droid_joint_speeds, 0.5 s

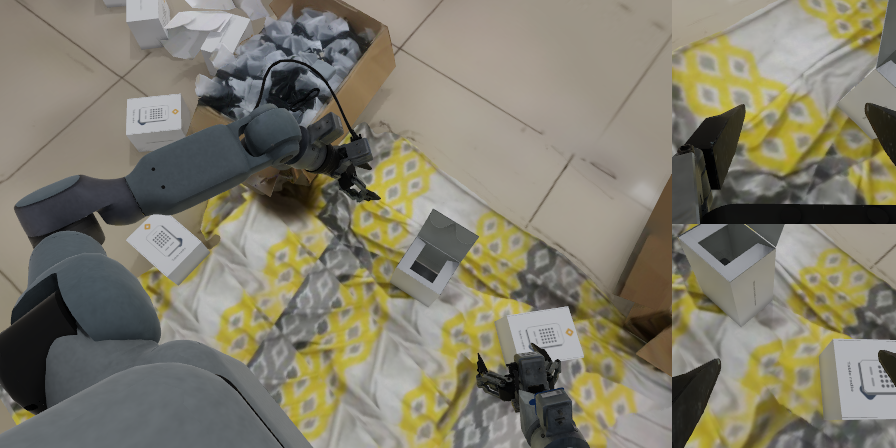R joints -67 53 16 109 -3 -34 -45, 441 -132 254, 45 52 -73, 83 -53 14, 101. L joints 62 -40 -19 -95 -34 43 27, 503 289 243, 52 -40 -76, -50 -86 11, 78. Camera 137 10 1181, 24 26 -93, 74 -67 0

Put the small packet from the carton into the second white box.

[0.00, 0.00, 0.00, 0.00, 0.00, 0.00, 0.00, 0.00, -0.34, 0.39, 0.45, 0.00, -0.85, 0.00, -0.63, 0.24]
